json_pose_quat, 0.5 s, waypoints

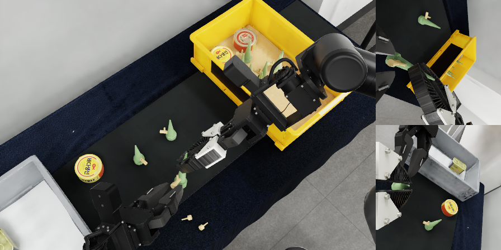R 456 11 210, 28 68 -67, 53 -70 -48, 13. L 433 65 196, 25 -86 -45, -74 -47 48, 27. Camera 172 233 1117, 35 -29 -89, -64 -77 0
{"right": {"position": [0.456, 0.011, 0.210], "rotation": [0.326, -0.891, -0.210, -0.237], "gripper": 0.013}, "left": {"position": [0.433, 0.065, 0.196], "rotation": [0.419, 0.797, -0.301, 0.314], "gripper": 0.027}}

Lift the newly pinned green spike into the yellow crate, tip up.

{"right": {"position": [0.456, 0.010, 0.210], "rotation": [0.327, -0.891, -0.210, -0.236], "gripper": 0.000}, "left": {"position": [0.434, 0.064, 0.195], "rotation": [0.420, 0.796, -0.299, 0.317], "gripper": 0.019}}
